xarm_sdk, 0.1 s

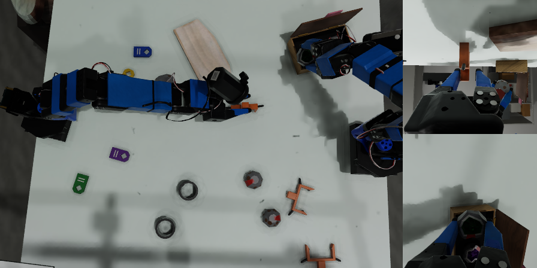R 169 -185 75, 28 23 -93, 86 38 35, 35. L 68 -64 46, 14 -86 -49, 99 16 -1, 25. Camera -118 1 722, 16 2 -99, 12 -99 0
right.set_servo_cartesian([169.4, -185.4, 75.5, 159.5, -5.0, 115.8])
right.set_gripper_position(261)
left.set_servo_cartesian([68.2, -63.7, 45.5, -179.0, 60.9, 100.1])
left.set_gripper_position(183)

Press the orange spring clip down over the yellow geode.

right.set_servo_cartesian([169.3, -185.6, 75.2, 159.6, -5.0, 115.8])
right.set_gripper_position(1)
left.set_servo_cartesian([69.2, -64.6, 41.2, -179.0, 60.9, 100.1])
left.set_gripper_position(181)
